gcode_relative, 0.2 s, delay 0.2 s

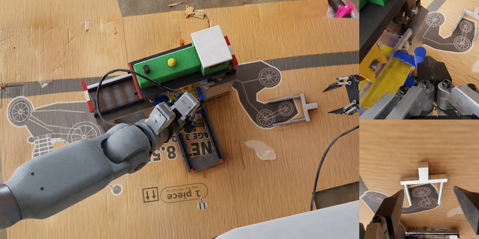R 377 -430 77, 13 43 -90, -99 5 -12, 61. L 423 -67 179, 40 -68 -62, -86 -50 -1, 0. Camera 110 65 1206, 26 -6 -96, -22 -98 0

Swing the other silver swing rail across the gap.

T1 G91 G1 X0.0 Y0.0 Z0.0 A0.0 B0.0 C0.0 S62.0
T2 G91 G1 X3.4 Y0.3 Z0.4 A-0.4 B-0.1 C-0.1 S0.0
